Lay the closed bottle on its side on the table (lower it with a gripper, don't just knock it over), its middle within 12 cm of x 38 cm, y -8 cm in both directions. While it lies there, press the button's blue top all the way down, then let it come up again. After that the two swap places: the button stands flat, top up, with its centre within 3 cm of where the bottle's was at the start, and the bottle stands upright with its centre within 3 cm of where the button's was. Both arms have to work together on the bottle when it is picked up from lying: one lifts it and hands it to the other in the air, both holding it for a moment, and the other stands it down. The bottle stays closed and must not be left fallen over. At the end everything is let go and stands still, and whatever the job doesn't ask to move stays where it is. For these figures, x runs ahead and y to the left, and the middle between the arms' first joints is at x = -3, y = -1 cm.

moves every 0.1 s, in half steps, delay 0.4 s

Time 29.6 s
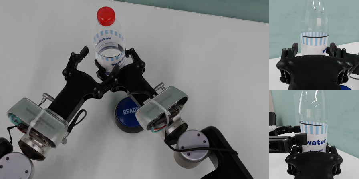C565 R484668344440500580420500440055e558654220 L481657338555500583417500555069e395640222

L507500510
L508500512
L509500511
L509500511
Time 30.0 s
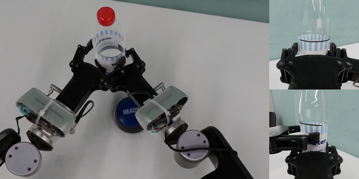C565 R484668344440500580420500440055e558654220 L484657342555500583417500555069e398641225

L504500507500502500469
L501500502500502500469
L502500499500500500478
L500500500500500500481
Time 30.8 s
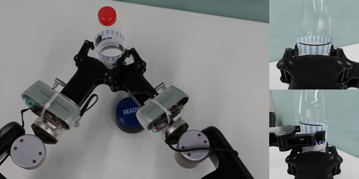C565 R485668344441500580420500441055e558654220 L485657344556500583417500556058e401641227

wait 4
R497500499500500500515
R497500499500500500515
R498500501500500500512
R503508501 L502492499
R506512501 L502492499
R506514501 L502492499
R506514501 L502492499
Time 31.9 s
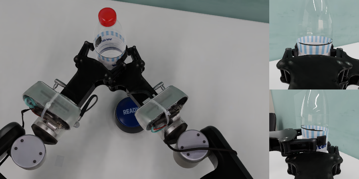C565 R484666344440498580420500440068e558654220 L485659344556501583417500556058e401641227

R514514488 L500494500
R522514478 L500494500
R539516462 L498496501
R554518452 L497498502
R546520465 L497498502
R557518484 L491504511
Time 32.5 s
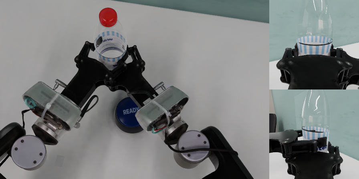C565 R485665342440498580420500440069e560655218 L486658344556500583417500556058e401641227

R570514494 L486510522
R577516500496504498500 L485512524
R556516501 L478520536
R543514503 L470530546
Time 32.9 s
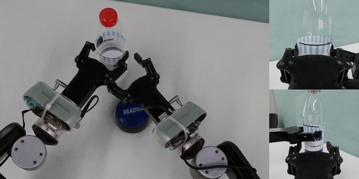C565 R492665335439498579421500439069e567657211 L486658344556500583417500556058e401641227

R537514505 L471528543
R527516504 L482530527
R514516503 L493532514
R511516502 L494536509
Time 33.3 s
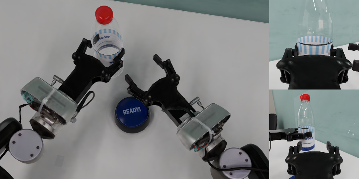C565 R503665335440498580420500440069e572656209 L482664350556500583417500556058e404642229

R511514502 L496528508
R511514502 L497520507
R511516502 L501516504
R511516502 L499514503
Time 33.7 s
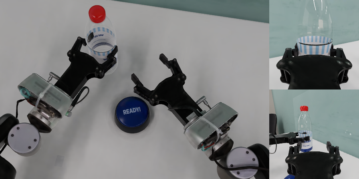C565 R505665335440498580420500440069e573656208 L479670353556500583417500556058e408642232

R511514502 L499512503
R511514502 L499512503
R511514502 L501510502
R511514502 L501510502
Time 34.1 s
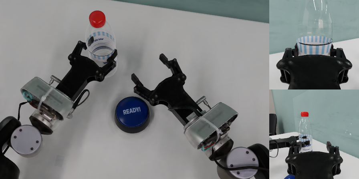C565 R505665335440498580420500440069e573656208 L479674354556500583417500556058e410643232

R511514502 L499508503
R511514502 L498508501
R508512502 L500508500
R504508499 L497508499
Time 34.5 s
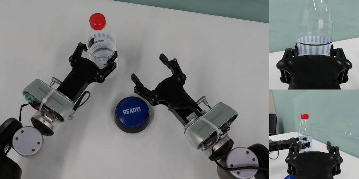C565 R505665335440498580420500440069e573656208 L479676354556499583417500556058e411644233

R503506501 L497508499
L499508498
L497508499
L497508499
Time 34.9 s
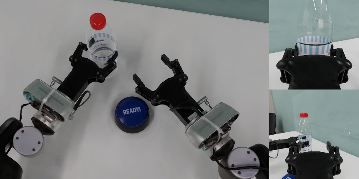C565 R506667335440499580420500440069e574656208 L479676354556499583417500556058e412644233

L497508499
L497508499
L497508499
L499506498
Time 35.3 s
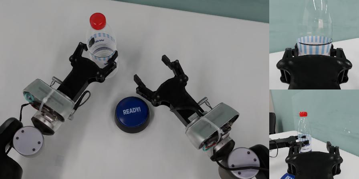C565 R506667336441500580420500441069e574656208 L479676354556499583417500556058e412644233

L500506500
L500506500
L499506498
L497506499
L499506498
L499506498
L499506498
L499506498
L499506498
L500506500
L500506500
L497504499
L499504498
L500504500498500501514
L500504500498500501513
L499504498498500501510
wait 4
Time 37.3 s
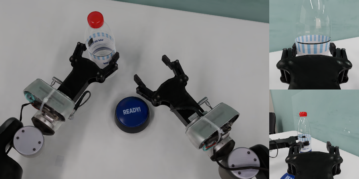C565 R506667336441500580420500441069e574656208 L479676354556500583417500556069e412644233

L497500499
L493500497
L482500481
L473498467
L465496454
L460490447
L474492464
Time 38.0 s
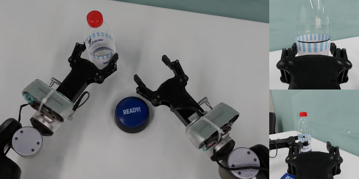C565 R506667336441500580420500441069e574656208 L478676353556500583417500556069e409643231

L476472461
L470446448
L468448452
L484462465
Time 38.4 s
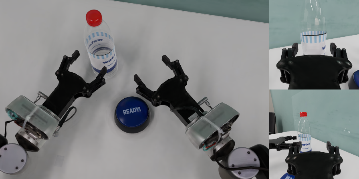C565 R506667336441500580420500441069e574656208 L471676344556501583417500556069e399642224

L493480483
L495492496
hold
L498498504
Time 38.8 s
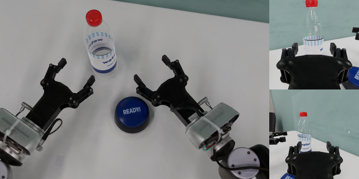C565 R506667336441500580420500441069e574656208 L467668335556501583417500556069e390638218

L498498504
L498498504
L499496503
L499496503
L499496503
L499496503
L498496501
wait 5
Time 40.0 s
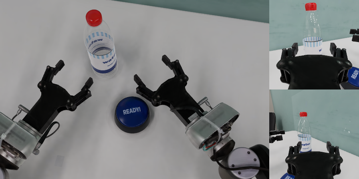C565 R506667336441500580420500441069e574656208 L466667334556501583417500556069e389637217

hold
hold
hold
hold
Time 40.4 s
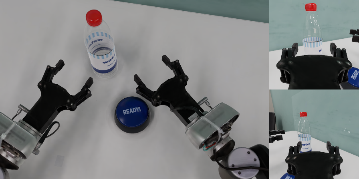C565 R506667336441500580420500441069e574656208 L466666334556500583417500556069e389637217

hold
hold
hold
hold
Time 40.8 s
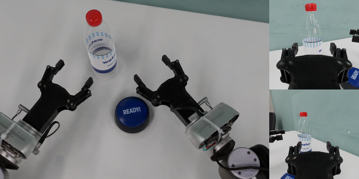C565 R506667336441500580420500441069e574656208 L466666334556500583417500556069e389637217

hold
